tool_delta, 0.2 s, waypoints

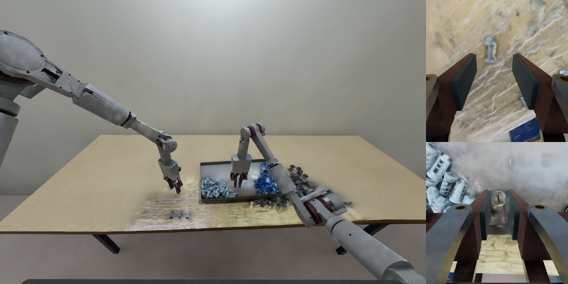R 129 625 484, 0 100 0, 100 0 8, 16. L -188 616 449, 2 100 1, 82 -1 -57, 39. Base. Head 0 36. Camera 679, 0 59 81, 100 0 0

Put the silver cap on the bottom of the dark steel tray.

R506505498500501500490 L500500501500499497499 B500500500 E500499
